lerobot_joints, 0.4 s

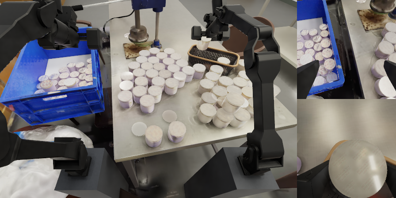R joints 5 138 134 -46 3 6, 617 -254 143, 64 1 -77, -3 -100 -3, 63. L joints 0 71 73 -44 -1 0, 353 301 270, 75 1 -67, 1 -100 -1, 86. Camera -139 55 552, 63 0 -77, 0 -100 -1
{"right_j1.pos": 4.8, "right_j2.pos": 138.4, "right_j3.pos": 134.1, "right_j4.pos": -45.9, "right_j5.pos": 2.7, "right_j6.pos": 6.3, "right_grip.pos": 74, "left_j1.pos": -0.2, "left_j2.pos": 70.5, "left_j3.pos": 72.8, "left_j4.pos": -44.0, "left_j5.pos": -0.8, "left_j6.pos": -0.1, "left_grip.pos": 100}

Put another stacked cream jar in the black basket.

{"right_j1.pos": 4.6, "right_j2.pos": 140.9, "right_j3.pos": 134.3, "right_j4.pos": -45.4, "right_j5.pos": 1.4, "right_j6.pos": 5.1, "right_grip.pos": 68, "left_j1.pos": -0.2, "left_j2.pos": 70.5, "left_j3.pos": 72.8, "left_j4.pos": -44.0, "left_j5.pos": -0.8, "left_j6.pos": -0.1, "left_grip.pos": 100}
